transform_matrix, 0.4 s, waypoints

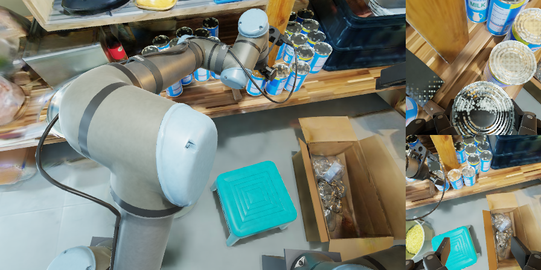R 376 -359 415, 45 1 -89, -2 -100 -2, 87. L 682 -163 111, 31 -26 -91, -65 -76 0, 75. Camera 80 -4 763, 45 6 -89, 6 -100 -4
right matrix: 0.891 -0.017 0.453 0.376 -0.022 -1.000 0.006 -0.359 0.453 -0.015 -0.892 0.415; gripper: 0.087
left matrix: 0.693 -0.652 0.307 0.682 -0.598 -0.758 -0.262 -0.163 0.404 -0.002 -0.915 0.111; gripper: 0.075

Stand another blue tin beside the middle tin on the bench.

left matrix: 0.686 -0.659 0.309 0.683 -0.601 -0.752 -0.269 -0.170 0.410 -0.001 -0.912 0.088; gripper: 0.053
